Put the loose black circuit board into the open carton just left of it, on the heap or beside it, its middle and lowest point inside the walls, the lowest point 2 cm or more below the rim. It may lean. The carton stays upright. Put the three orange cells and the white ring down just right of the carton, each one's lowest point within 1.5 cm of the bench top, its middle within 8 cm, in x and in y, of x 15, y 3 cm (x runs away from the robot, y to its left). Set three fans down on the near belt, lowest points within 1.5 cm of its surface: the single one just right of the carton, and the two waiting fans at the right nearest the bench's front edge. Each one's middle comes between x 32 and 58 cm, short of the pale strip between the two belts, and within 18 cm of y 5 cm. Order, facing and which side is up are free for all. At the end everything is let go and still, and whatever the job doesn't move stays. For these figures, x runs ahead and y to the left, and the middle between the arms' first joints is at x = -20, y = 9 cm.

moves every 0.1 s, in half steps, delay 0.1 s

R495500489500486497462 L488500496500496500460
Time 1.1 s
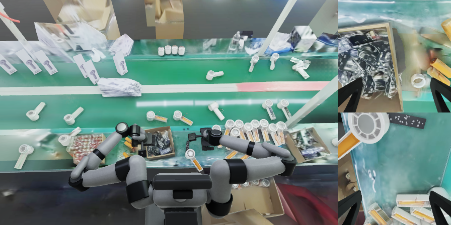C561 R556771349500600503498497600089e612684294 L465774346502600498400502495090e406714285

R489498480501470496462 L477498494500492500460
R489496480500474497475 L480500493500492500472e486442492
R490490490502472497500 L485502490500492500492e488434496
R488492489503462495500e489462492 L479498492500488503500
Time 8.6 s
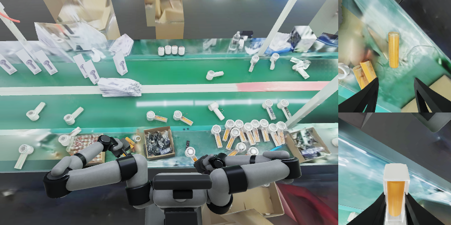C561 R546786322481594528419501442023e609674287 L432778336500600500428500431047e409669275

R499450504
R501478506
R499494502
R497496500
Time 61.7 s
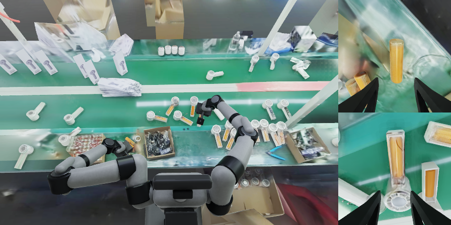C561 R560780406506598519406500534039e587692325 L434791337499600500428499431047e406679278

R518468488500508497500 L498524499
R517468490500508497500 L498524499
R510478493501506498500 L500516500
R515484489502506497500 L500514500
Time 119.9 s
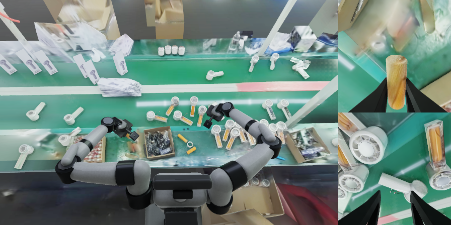C561 R577770393516597520419501559039e600680310 L435772363499600499440499420022e410680288

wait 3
L507500505e500502503
L524504515500500497490e504510515
L548510529501500496490e507518532
L576518544502500494490e514528549
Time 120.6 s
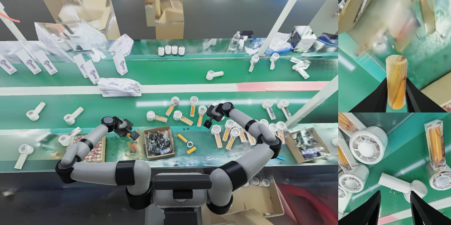C561 R577770393516597520419501559039e600680310 L438772366501600500440501420022e411681291

L600522546500500493490e524534563
L622526545497502493490e533538575
L641520546499504494490e544540583
L660516545499504494490e558538588
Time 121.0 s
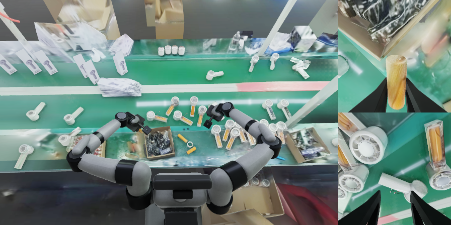C561 R577770393516597520419501559039e600680310 L460776376505600501440503420022e417688304

L672512534498506496490e571532590
L679508521498508499490e585528587
L681500508497508500490e594520582
L677496496498508503490e601514572
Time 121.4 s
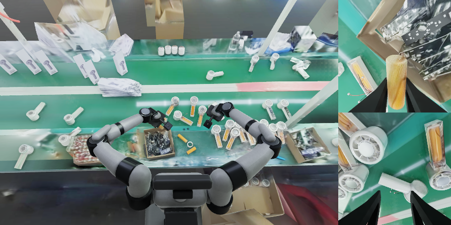C561 R577770393516597520419501559039e600680310 L494777381507600499438503422022e431693320

L667494486499508504490e605508562
L655492475499510504490e602502550
L635492468501508506490e595500538
L615490466503506507490e586496527
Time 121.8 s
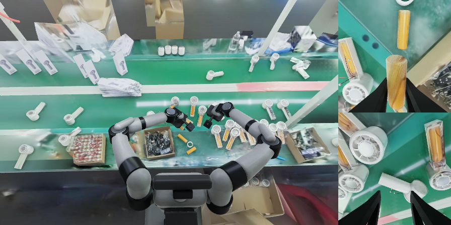C561 R577770393516597520419501559039e600680310 L524774378504600499434502425022e450694330

L592492467503506507490e575496519
L565496475501504506490e556496511
L536500484e535498505
L510504493e516500502
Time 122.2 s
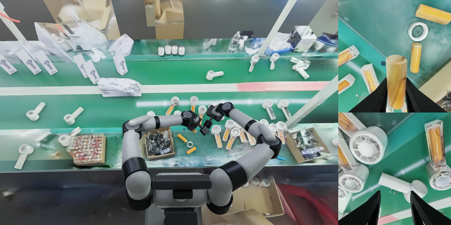C561 R577770393516597520419501559039e600680310 L539772373502600500431501428022e461694334

L497506500
L493508503
L494508501
L494508501
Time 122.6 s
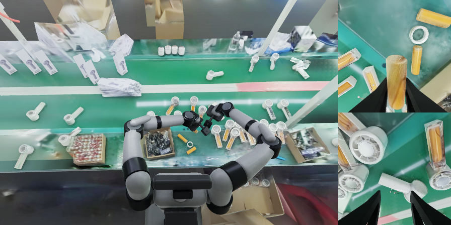C561 R577770393516597520419501559039e600680310 L539772373502600500431501428022e462694334

L493508500
L494508501
L496508499
L496506499
L496508499
L496508499
L496506499
L496508499
L494508498
L494518498
L493530500
L494538501
L498542499
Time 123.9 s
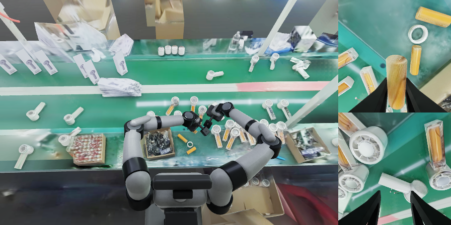C561 R577770393516597520419501559039e600680310 L538775373500600499432500427022e462695334

L500540497
L501540498
L498534499
L500532497
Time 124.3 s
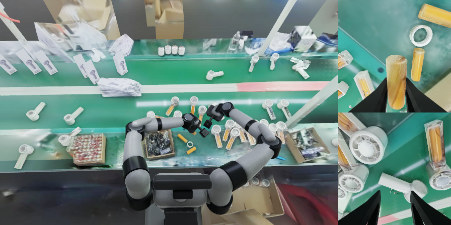C561 R577770393516597520419501559039e600680310 L538781373500600499432499426022e463698334

L501534498
L501540498
L502540497
L502538497
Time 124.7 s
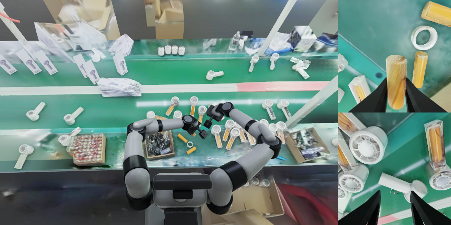C561 R577770393516597520419501559039e600680310 L537787373500600499432499426022e464701334

L502538497
L502528497
L502528497
L503532500
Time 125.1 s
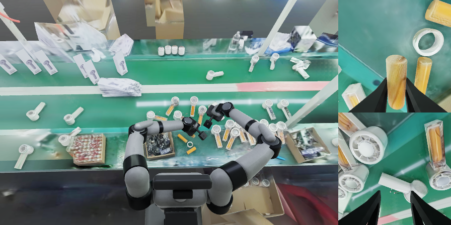C561 R577770393516597520419501559039e600680310 L538791373500600499432499426022e465704334

L501540496
L499542494
L503538495
L504538498
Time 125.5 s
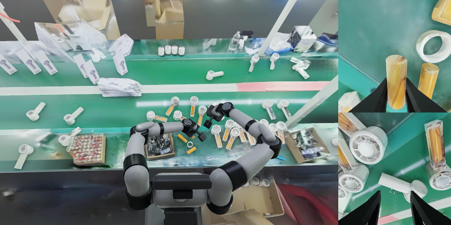C561 R577770393516597520419501559039e600680310 L537798373500600499432499426022e467707333

L503526495
L502516494502502501515
L502508497502502501515
L503506500502502501514
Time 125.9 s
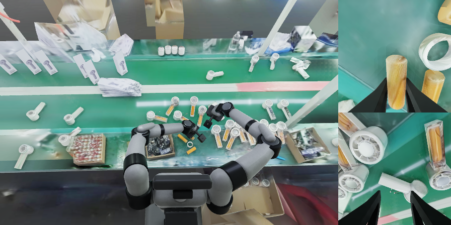C561 R577770393516597520419501559039e600680310 L537800373500600499432499427033e468709333

L501506498
L500506500
L498506499
L498506499
L498496499
L500484497
L501474498
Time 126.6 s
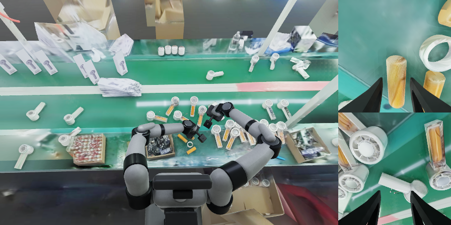C561 R577770393516597520419501559039e600680310 L539799372501600500431500428036e468708333

L498472499
L490474503
L493472503
L498470503
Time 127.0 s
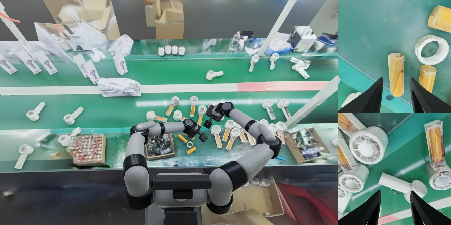C561 R577770393516597520419501559039e600680310 L539793372500600500430500428036e467705334

L496472502
L495482504
L495482504
L496478502
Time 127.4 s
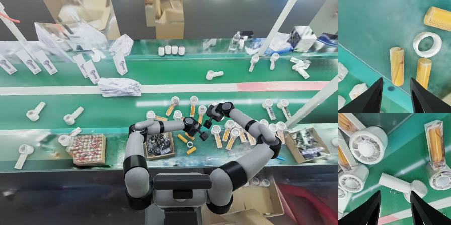C561 R577770393516597520419501559039e600680310 L539788372500600499430500428036e465702334

L499472502
L499470502
L494472501
L495472504
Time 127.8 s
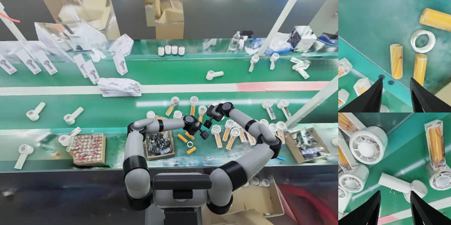C561 R577770393516597520419501559039e600680310 L539782372500600500430500429036e464699334

L495472504
L496470502
L497482500
L496494502
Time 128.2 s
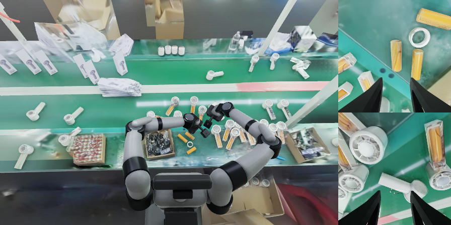C561 R577770393516597520419501559039e600680310 L539776372501600500430500428036e463696334

L494504501
L496504499
L497504500
L497504500
L497504500
L497504500
L497504500
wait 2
L498490499
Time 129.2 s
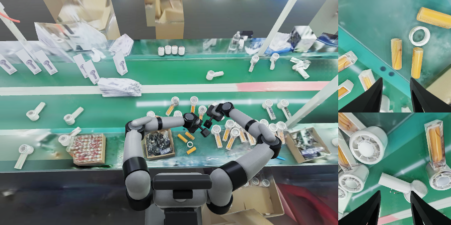C561 R577770393516597520419501559039e600680310 L539776372500600500431500428036e463695334

L498478499
L500468500
L502464504
L500466503
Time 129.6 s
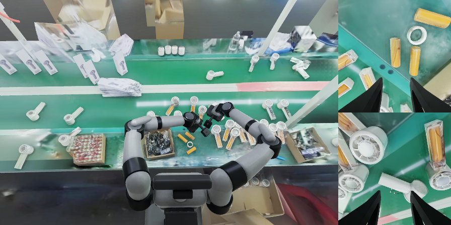C561 R577770393516597520419501559039e600680310 L539772372500600500431499428036e463693334

L500466500
L500474500
L500486503
L499496502
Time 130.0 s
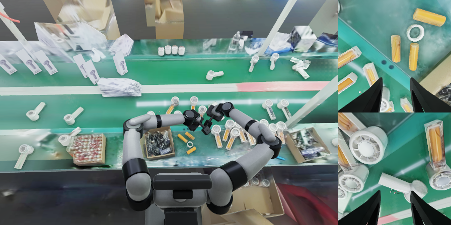C561 R577770393516597520419501559039e600680310 L539768372500600500431500428036e462691334

hold
hold
hold
hold
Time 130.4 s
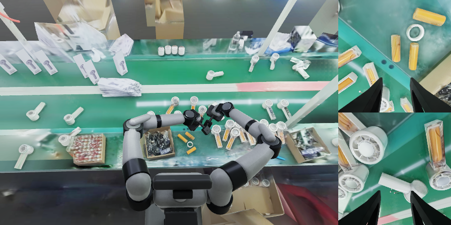C561 R577770393516597520419501559039e600680310 L539768372500600500431500428036e462690334

hold
hold
hold
hold
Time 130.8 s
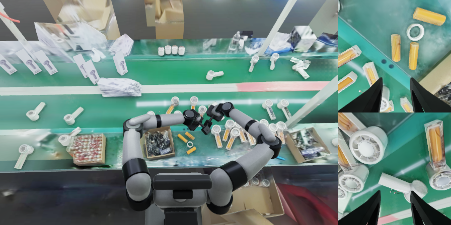C561 R577770393516597520419501559039e600680310 L539768372500600500431500428036e462690334

hold
hold
hold
hold
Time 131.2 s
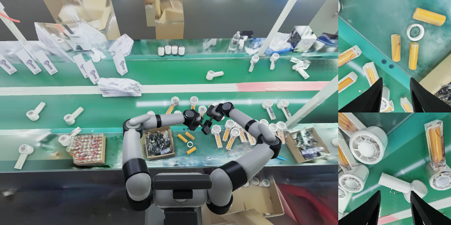C561 R577770393516597520419501559039e600680310 L539768372500600500431500428036e462690334

done
